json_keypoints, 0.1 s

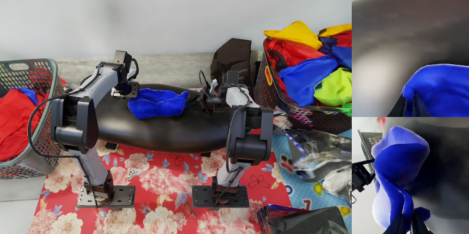R 329 -100 339, 24 85 -46, -24 -41 -88, 9. L 393 150 307, 33 -4 -94, -11 -99 1, 7. Camera -190 -48 1046, 54 0 -84, 0 -100 0
{"right": {"points": [299.9, -202.5, 394.6, 332.1, -94.2, 351.7, 325.1, -105.8, 326.6]}, "left": {"points": [353.7, 154.6, 420.1, 391.8, 136.4, 307.0, 394.7, 163.0, 306.8]}}

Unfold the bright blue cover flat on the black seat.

{"right": {"points": [305.0, -202.0, 386.6, 337.3, -102.8, 326.4, 331.6, -112.9, 310.1]}, "left": {"points": [351.2, 157.4, 417.5, 390.0, 144.1, 304.3, 392.2, 164.0, 304.5]}}
